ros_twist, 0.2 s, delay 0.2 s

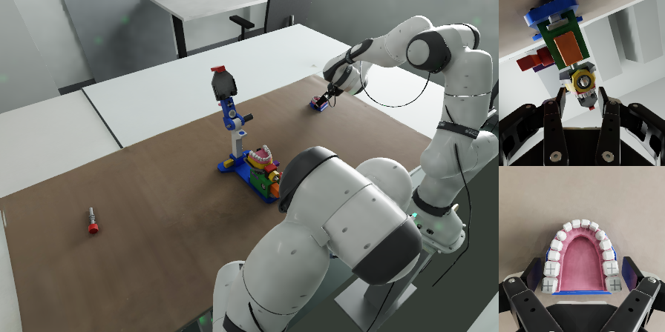R 666 -532 16, 48 12 -87, 25 -97 0, 87. L 291 23 120, 98 17 2, -17 91 37, 46. Camera -175 522 868, 57 -42 -70, -59 -81 0

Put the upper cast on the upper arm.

right_twist: {linear: {x: 0.000, y: 0.000, z: 0.000}, angular: {x: 0.00, y: 0.00, z: 0.00}}
right_gripper: {position: 0.088}
left_twist: {linear: {x: 0.000, y: 0.000, z: 0.000}, angular: {x: 0.00, y: 0.00, z: 0.00}}
left_gripper: {position: 0.046}
